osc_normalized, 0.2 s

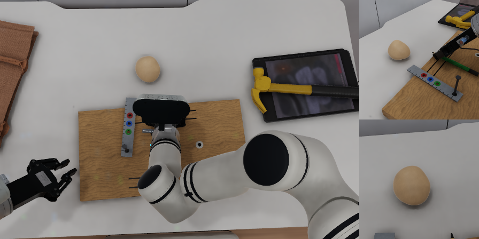R 391 6 36, 62 -4 -78, -7 -100 0, 19. L 249 213 104, 47 -60 -64, -79 -62 0, 19. Camera 150 13 853, 26 -4 -97, -3 -100 4

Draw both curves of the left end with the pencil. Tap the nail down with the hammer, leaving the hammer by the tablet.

[-0.043, -0.009, 0.055, 0.000, 0.000, 0.014, 0.21, 0.033, -0.054, -0.010, 0.019, 0.028, 0.064, 0.38]
